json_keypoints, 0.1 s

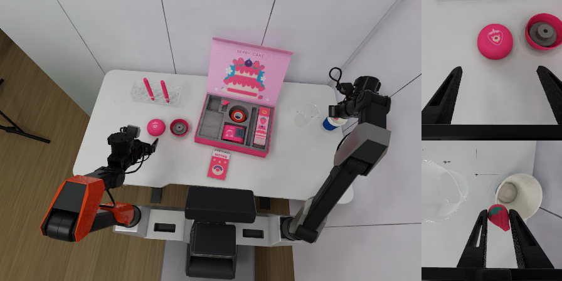R 445 -476 129, 38 -9 -92, 3 -99 10, 26. L 293 290 90, 83 -11 -55, -13 -99 0, 94. Camera -35 13 907, 39 1 -92, 7 -100 2
{"right": {"points": [399.7, -465.4, 239.6, 444.2, -452.8, 126.6, 445.6, -498.4, 131.4]}, "left": {"points": [193.5, 303.1, 156.2, 285.0, 232.9, 90.2, 300.3, 346.2, 89.8]}}

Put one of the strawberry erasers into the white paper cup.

{"right": {"points": [401.9, -476.5, 238.5, 448.4, -471.9, 126.6, 447.6, -507.0, 130.4]}, "left": {"points": [193.4, 303.0, 156.2, 284.8, 232.4, 90.1, 300.1, 346.7, 89.6]}}
